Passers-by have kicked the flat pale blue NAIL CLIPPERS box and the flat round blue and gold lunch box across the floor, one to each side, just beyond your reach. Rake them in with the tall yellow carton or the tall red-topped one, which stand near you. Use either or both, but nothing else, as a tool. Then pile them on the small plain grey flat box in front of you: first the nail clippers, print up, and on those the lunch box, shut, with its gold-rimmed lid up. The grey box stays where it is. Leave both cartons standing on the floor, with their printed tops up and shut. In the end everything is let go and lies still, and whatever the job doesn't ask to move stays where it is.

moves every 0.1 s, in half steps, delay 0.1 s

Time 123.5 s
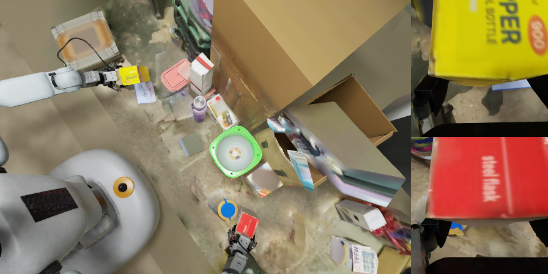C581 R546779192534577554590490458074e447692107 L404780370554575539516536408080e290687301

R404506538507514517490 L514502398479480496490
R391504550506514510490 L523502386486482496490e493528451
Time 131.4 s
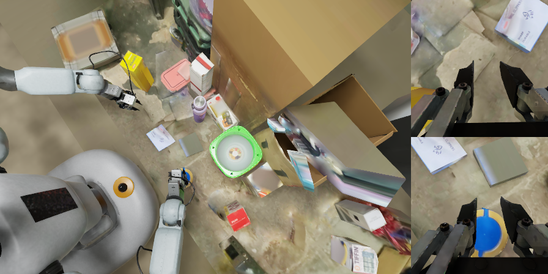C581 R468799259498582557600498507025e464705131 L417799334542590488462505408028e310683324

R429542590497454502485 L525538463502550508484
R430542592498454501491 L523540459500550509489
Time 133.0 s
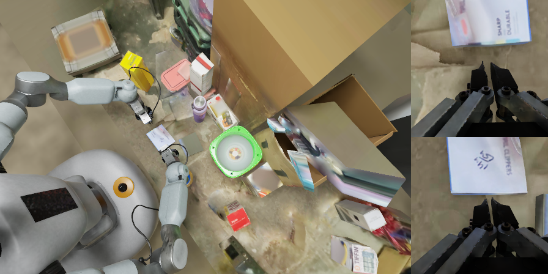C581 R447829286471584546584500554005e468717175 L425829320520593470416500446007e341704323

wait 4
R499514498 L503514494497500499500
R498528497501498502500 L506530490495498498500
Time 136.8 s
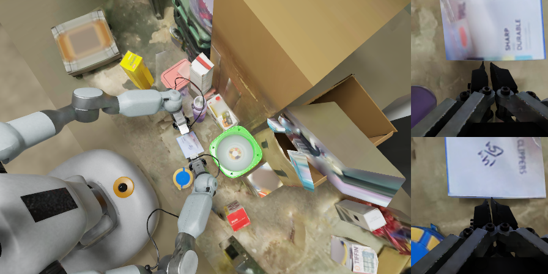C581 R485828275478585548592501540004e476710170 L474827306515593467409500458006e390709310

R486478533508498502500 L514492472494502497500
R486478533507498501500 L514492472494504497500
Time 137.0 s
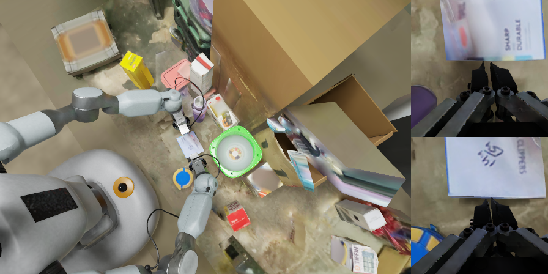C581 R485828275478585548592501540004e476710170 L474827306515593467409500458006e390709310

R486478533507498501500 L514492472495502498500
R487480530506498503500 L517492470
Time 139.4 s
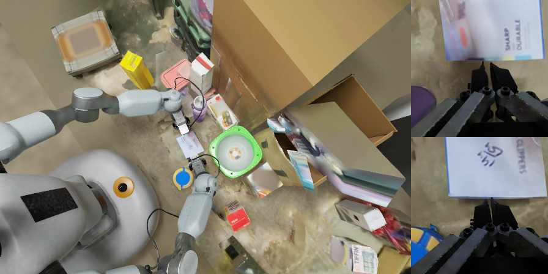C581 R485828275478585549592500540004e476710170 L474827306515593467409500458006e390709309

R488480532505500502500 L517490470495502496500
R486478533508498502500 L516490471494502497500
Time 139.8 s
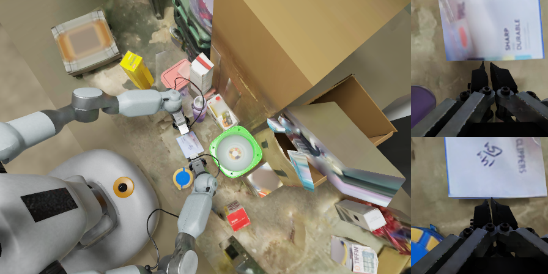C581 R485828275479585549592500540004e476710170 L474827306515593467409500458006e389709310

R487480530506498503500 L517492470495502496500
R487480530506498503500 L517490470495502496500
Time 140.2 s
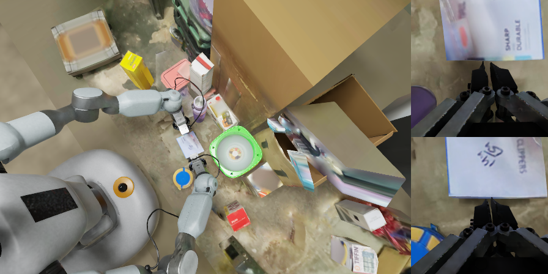C581 R485828275478585548592501540004e476710170 L474827306515593467409500458006e390709309

R488480532507500501500 L516492471495504496500
R485478531506498503500 L516492471495504496500
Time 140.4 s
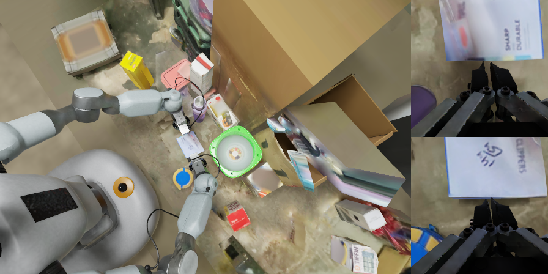C581 R485828275479585549592500539004e476710169 L474827306515593467409499458006e390709309

R486478533506498503500 L516492471495502496500
R489478534508498502500 L516492471495502496500
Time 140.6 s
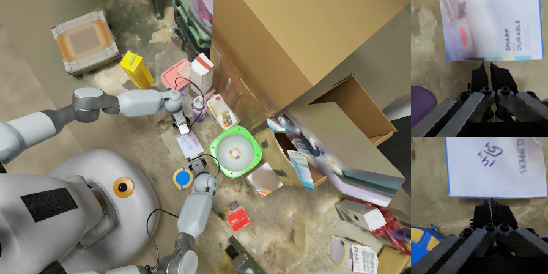C581 R485828275479585548592501539004e476710169 L474827306515593467409500458006e390709309

R489478534508498502500 L514492472494502497500
R489478534508498502500 L514492472494502497500
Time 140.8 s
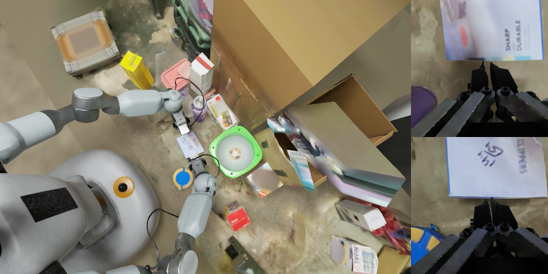C581 R485828275479585548592501540004e476710169 L474827306515593467409500458006e390709309

R488480532508498502500 L514492472495502496500
R488480532508498502500 L516490471495502496500
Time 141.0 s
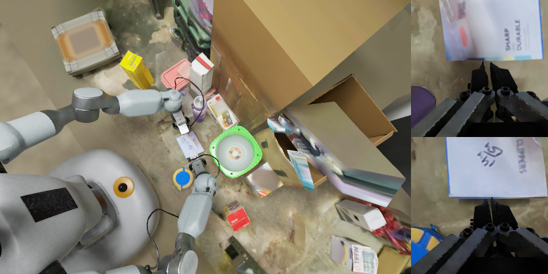C581 R485828275479585549592500540004e476710169 L474827306515593467409500458006e390709309

R488480532505500502500 L516490471495502496500
R488480532505500502500 L516492471495502498500
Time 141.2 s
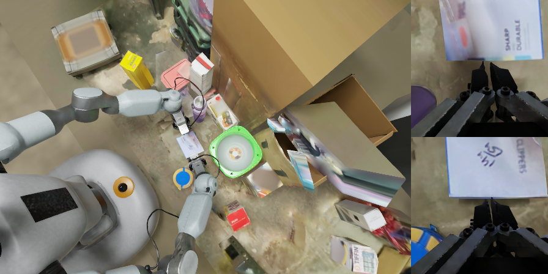C581 R485828275479585549592500540004e476710169 L474827306515593467409500458006e389709310

R486478533508498502500 L514492472495502498500
R486478533508498502500 L515492473495502496500
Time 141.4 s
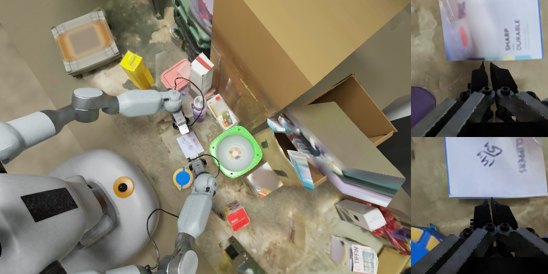C581 R485828275479585548592500539004e476710169 L474827306515593467409499458006e390709309

R486478533508498502500 L517492472495504496500
R486480533508498502500 L516492471495504496500
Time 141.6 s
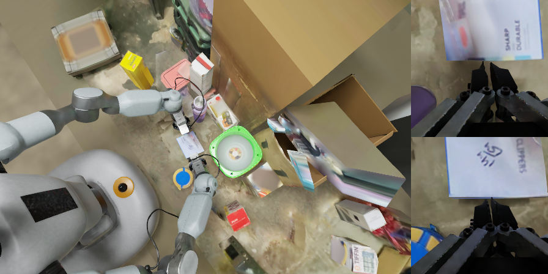C581 R485828275479585548592500539004e476710169 L474827306515593467409500458006e390709309

R487492535506498503500 L517506472495502496500
R489504534506498503500 L518520471494502497500
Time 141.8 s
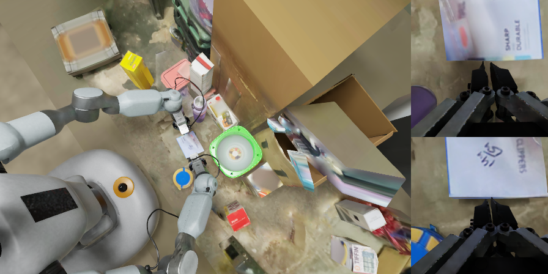C581 R485828275479585549592500539004e476710170 L474828306515593467409500458006e390709309

R487502535507498501500 L516520471
R487496535507498501500 L515512473
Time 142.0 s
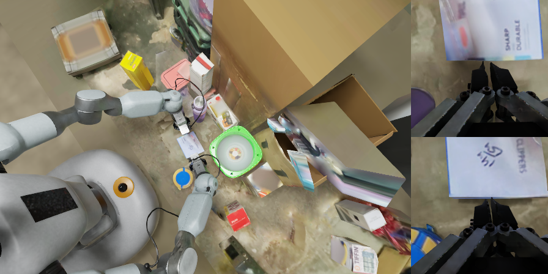C581 R486830275479585548592501539004e475711172 L475830306515593466409500459006e393709307

R494498515508498502500 L500506491
R502506492506498503500 L486504508
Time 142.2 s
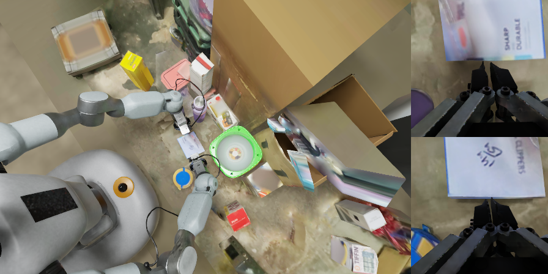C581 R486831275479585549592500540004e475712172 L475832306515593466409500459006e395708306

R509496479 L484494520
R517486470 L481488531
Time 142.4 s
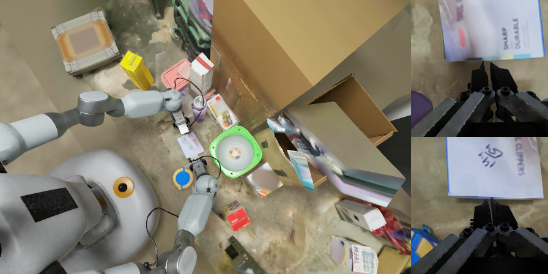C581 R486832275477583551591500541004e475712172 L474831306516592464408500460006e395708306

R511460459 L485462502
R501440456 L491440464
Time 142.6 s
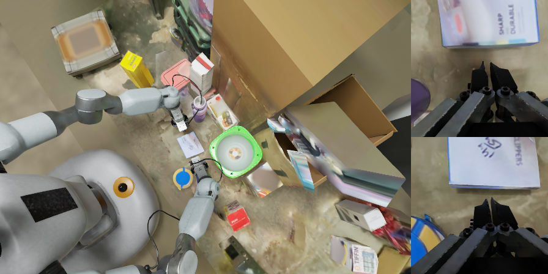C581 R487830271477583551591500540004e476710167 L471830310515592465409499459006e391708309

R486460430 L496460403494506494500
R475490406502502499500 L497490369492506493500
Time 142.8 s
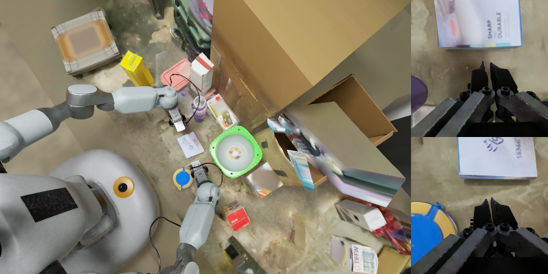C581 R487825265478583551592500540004e477707159 L469825306515592465409499459006e383709312

R468512382 L486510357491504496500
R470512386498504501500 L480512367494504497500
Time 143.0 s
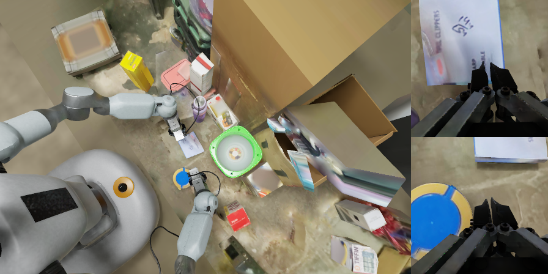C581 R484825254478583551592500540004e476705150 L469825292517591462408500460006e378712311

R473510391e473478416 L482510370494504497500
R472510389e471476420 L481510368492504498500
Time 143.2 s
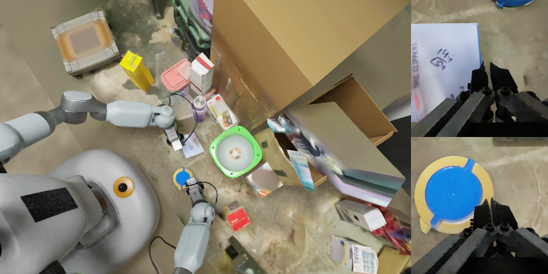C581 R481826242479584550592500539004e474703141 L467827279517590460408500461006e375715308

R481508414500504500500 L486506398494504497500
R490504441 L490504430
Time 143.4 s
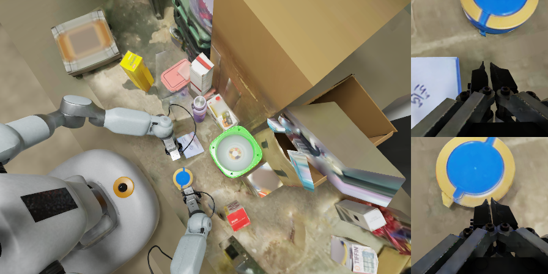C581 R478828231479584550592500538004e471701134 L465828267517589457407500462006e373718305

R495496480 L495502471
R503496496 L499500487
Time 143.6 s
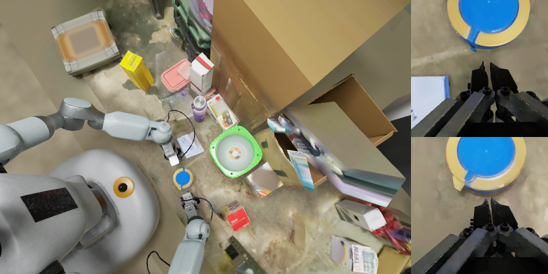C581 R477828227479584550593500538004e470699131 L464828261518588457407500463006e372719304

R506496503
R506498503
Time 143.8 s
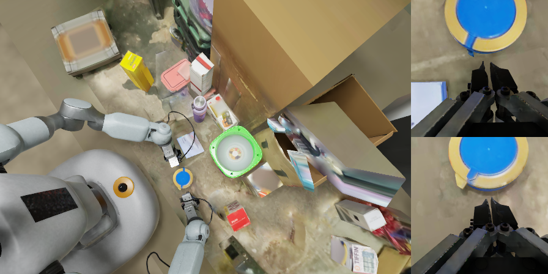C581 R477828226479584550593500538004e470699130 L464828260518588457407500463006e372719303

R505498502
hold
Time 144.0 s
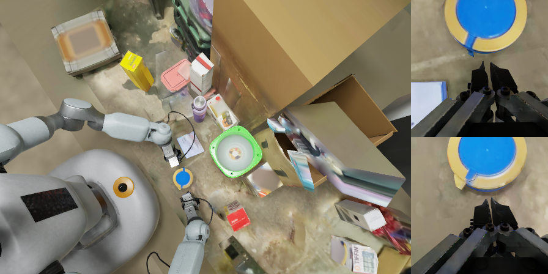C581 R477828226479584551593500537004e470699130 L464828260518588457407500463006e372719303

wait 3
R499516503 L500516500
R494534506 L501532497
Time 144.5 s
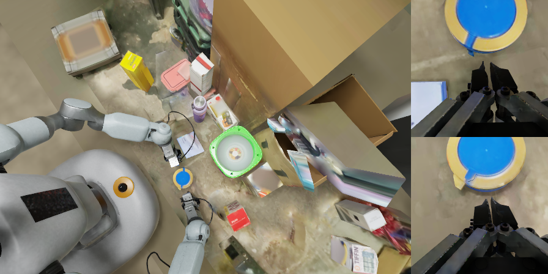C581 R478828227480584551593500537004e470699131 L465829260518588457407500463006e372720303

R490544506 L498542497
R489544504 L495544496
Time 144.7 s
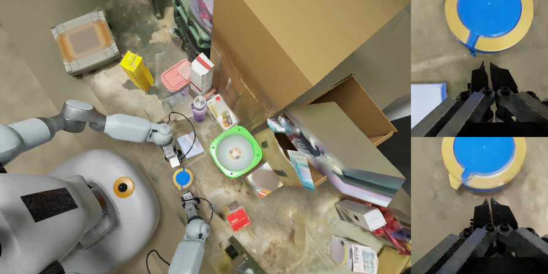C581 R477832228480583551593500537004e470701133 L465832260518588457407501463006e373720301

R492532502 L495532496
R493520504 L495520496
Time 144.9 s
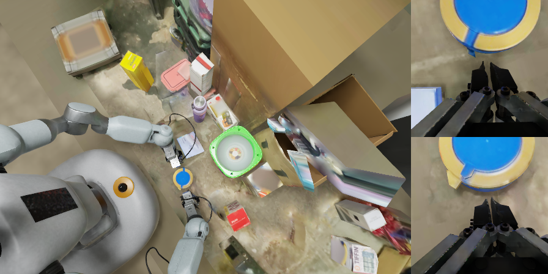C581 R477835228480584551593500537004e469704135 L465836260518588457407501463006e375721299

R489504518 L504504482
R483494530 L510494469
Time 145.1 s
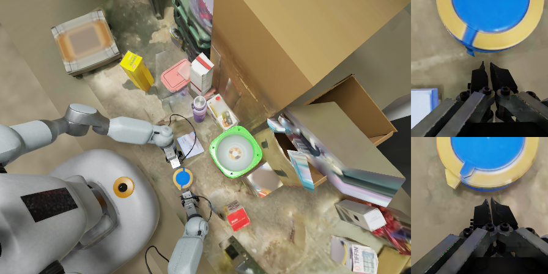C581 R477837229480584551593500536004e468705136 L465837259518588457407500462006e376721298

R479488537 L512488464
R478488535 L511488466
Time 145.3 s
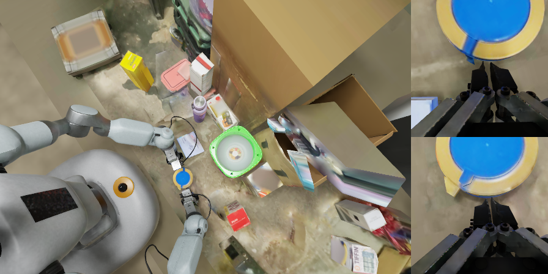C581 R476836231481584550593500536004e468705137 L466837257518589458408500462006e377721297

R479484532 L509484467e507496505
R478478531 L509478467495504498500e506494510
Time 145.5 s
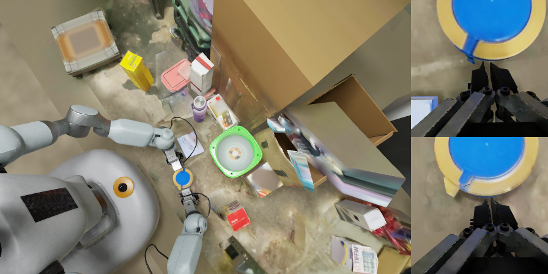C581 R476837231481585549593500536004e469705137 L466837257517590459408500461006e377721298

R478460531505496502500 L507460468494504497500
R480446530506498503500 L510444469494502497500
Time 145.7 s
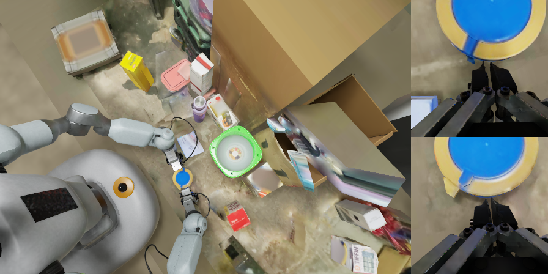C581 R476835231481586548593500536004e469704136 L466836257517590459408499461006e377720299

R484426532506498503500 L508426470494504497500
R484412529506498503500 L508412470494504494500
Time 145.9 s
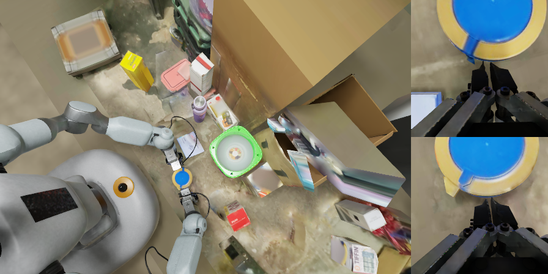C581 R475831231481586548593500536004e470702133 L465831257516590459408499461006e375720301

R490420563508496502500 L519422505494504494500
R496438594507496501500e504514523 L525438536494504497500
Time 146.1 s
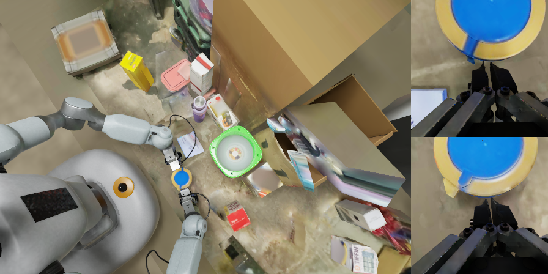C581 R476824231481586548593501536004e471699131 L465824258517590459408499462006e373718305

R500460626507498501500e502540556 L534464573495502496500
R501476640508498502500 L534484584495502496500
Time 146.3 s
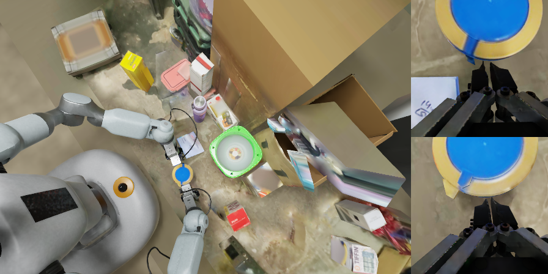C581 R478820239482586547593500536004e472700134 L468820265517589458407500462006e373716308

R501486644508498502500 L531496588
R504486642508498502500 L534496584
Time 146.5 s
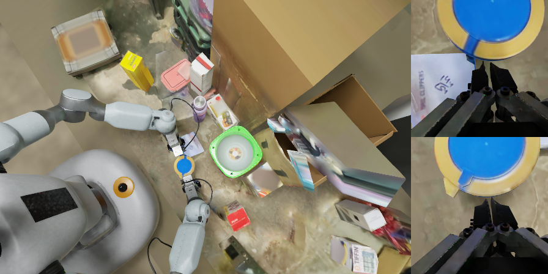C581 R480820250482586548594500535004e472704141 L470819277517589458407500463006e376713311

R502488639506498503500 L534496582
R503488636505498502500 L537496582
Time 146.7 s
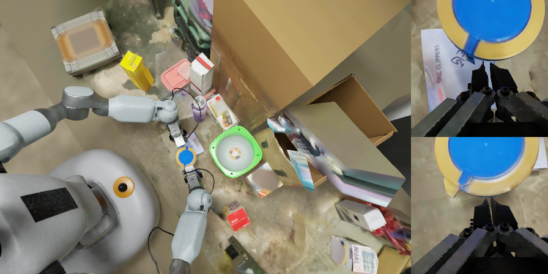C581 R482820261482586549594500535004e473708151 L472820288517589458407500463006e380711312

R498488611505496502500 L531494556
R492486583505496502500 L526494529
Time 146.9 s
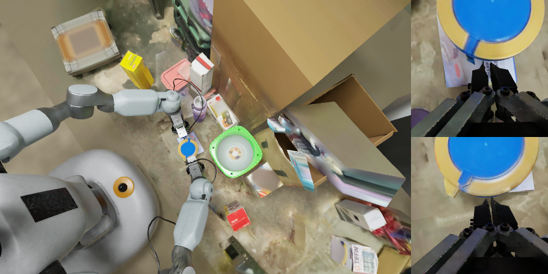C581 R484820272482586549594500535004e474710159 L475820299517589458407500463006e385708313

R486488549505496502500 L518494495494502497500
R482488533505496502500 L516492480494502497500
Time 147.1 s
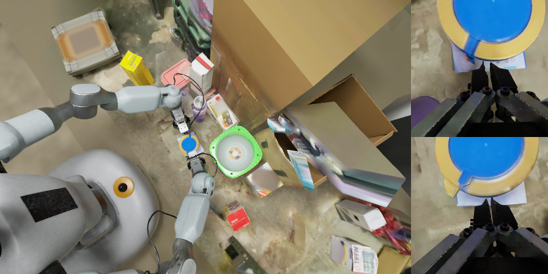C581 R485820277482586549594499535004e474711164 L475820303517589458407500462006e389707312

R480488525504496503500 L514492472495504496500
R481486527504496503500 L514490472496504497500
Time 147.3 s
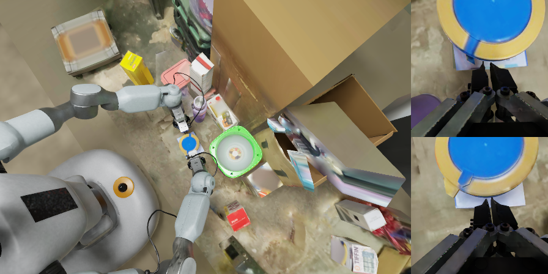C581 R485820277482586549594500535004e474711165 L475821304517589458407500462006e389707312

R481486527505496502500 L514490472496504497500
R478486526505496502500 L514490472495504496500
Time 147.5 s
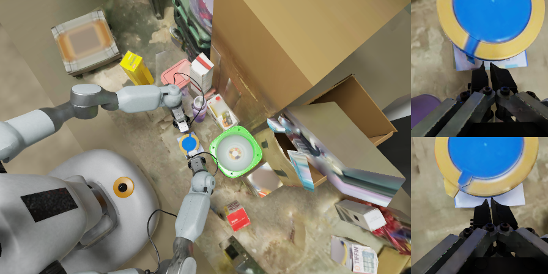C581 R485820277482586548594500535004e475711165 L476821304517589458407500462006e389707312

R478486526505496502500 L514490472495504496500
R478486526506496503500 L514490472495504496500
R477500524506496503500 L514504472495502496500
R475514525505496502500 L513516470495502496500
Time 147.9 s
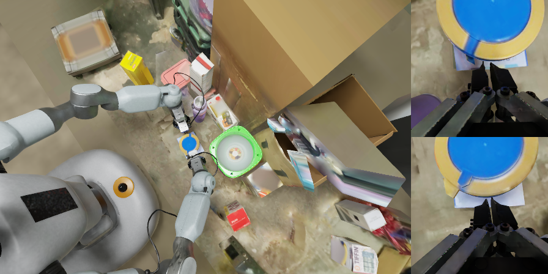C581 R485820277482586549594499535004e474711165 L476821304517589458407500462006e389707312

R473514525 L510516469
R472508523505496504500 L508510470495504498500
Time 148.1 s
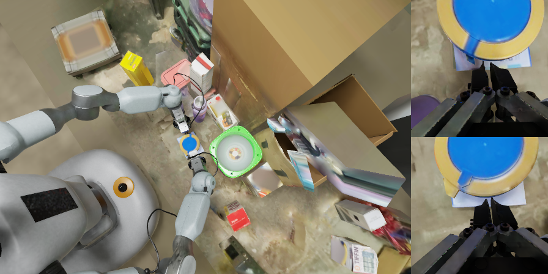C581 R485823277483586549594499535004e474712167 L476823304518589458408500462006e391707311

R488504507506498503500 L504504491496504497500
R501504490505498502500 L495504512
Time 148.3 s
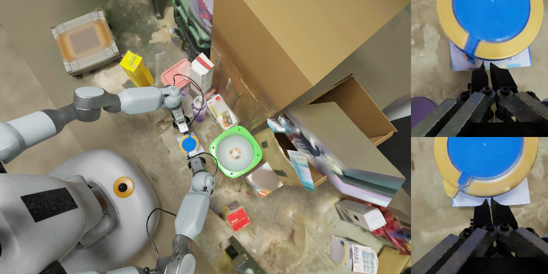C581 R485824277482585549594499535004e473712167 L475825304517589458407500462006e392707310

R506494478 L492494523
R512488468 L488486532
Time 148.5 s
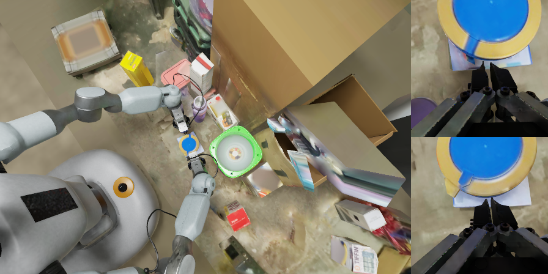C581 R485824276482584551593499536004e473712166 L475825304518588456407501464006e393707310

R502454467 L486452528
R493424472 L487424519
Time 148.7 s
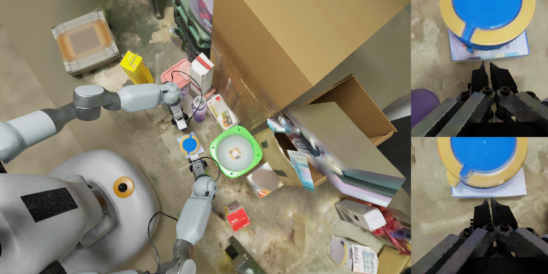C581 R487822272482584550594499535004e474710162 L473823308517588457407500463006e390706312

R485404458501498502540 L476404511498502497538
R476402440501496502540 L463400507498504497538
